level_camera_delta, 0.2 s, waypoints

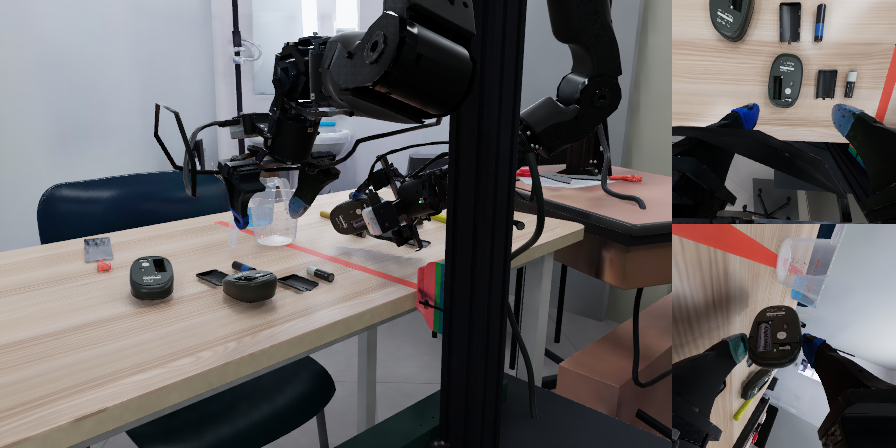R 45 227 976, -71 37 61, -40 -91 9, 57. L -86 176 730, -28 92 28, 72 0 70, 79. Camera 289, 0 24 97, 100 0 0

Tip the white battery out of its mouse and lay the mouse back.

R496508498517492487459 L501501500501500501501
